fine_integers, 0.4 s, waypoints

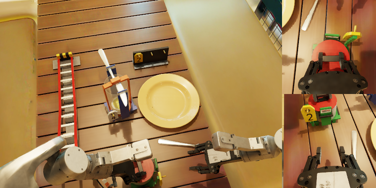R 270 -113 83, 13 81 -57, 99 -15 1, 39. L 278 54 88, 7 -64 -77, -100 -10 -1, 34. Camera 113 78 809, 49 -9 -87, -18 -98 0
26956,-11344,8277,-17798,-15332,-9441,3927,27845,5380,8817,19166,-17459,7016,3390

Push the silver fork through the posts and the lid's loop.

30961,-21111,4364,-19259,-13643,-10459,3912,27843,5400,8803,19169,-17458,6994,0
